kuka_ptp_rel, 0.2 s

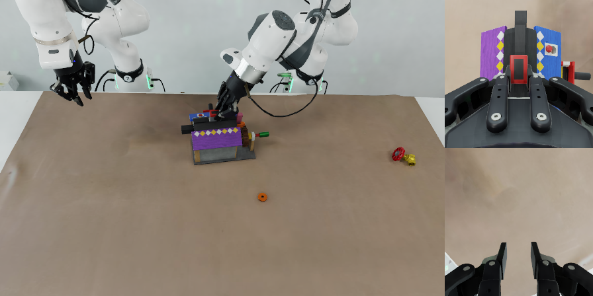R joints 24 -24 -21 -129 -10 108 -51, 441 -414 252, 0 -1 -100, 86 -51 1, 32. L joints -21 -4 -24 -128 -31 144 63, 433 -19 181, 10 -47 -88, -99 -15 -3, 23. Camera 1073 -34 853, -60 3 -80, 2 100 3

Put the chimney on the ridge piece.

R: GRIP(31.1)
L: PTP_REL {A1 0.03, A2 -0.34, A3 0.53, A4 -0.40, A5 -2.57, A6 -0.09, A7 2.40}
L: GRIP(0.0)
